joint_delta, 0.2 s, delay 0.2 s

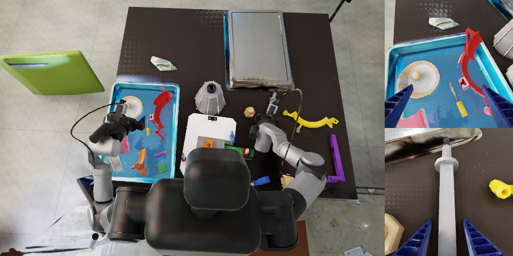R joints -48 -50 69 -76 -8 47 7, 537 -343 21, 72 -25 -65, -33 -94 0, 48. L joints -2 28 24 -125 48 73 103, 437 323 218, 79 -22 -58, -26 -97 1, 103. Camera -47 22 1341, 35 2 -94, 4 -100 -1

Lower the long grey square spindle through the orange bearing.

R493519502545497477494497
